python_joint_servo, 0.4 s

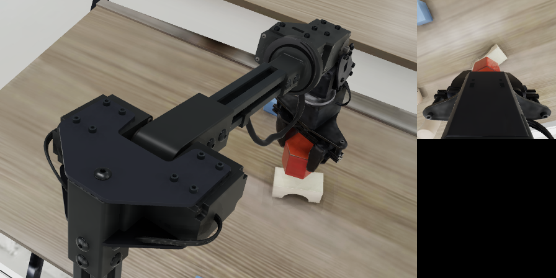R joints -6 17 3 2 70 14, 353 -40 88, 0 0 -100, -36 -93 0, 37. Camera -23 -120 583, 54 29 -79, 48 -88 0
arm.servo_j([-0.112, 0.303, 0.045, 0.028, 1.230, 0.243])
arm.gripper.move(0.037)

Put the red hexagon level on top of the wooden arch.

arm.servo_j([-0.119, 0.312, 0.076, 0.029, 1.188, 0.233])
arm.gripper.move(0.026)
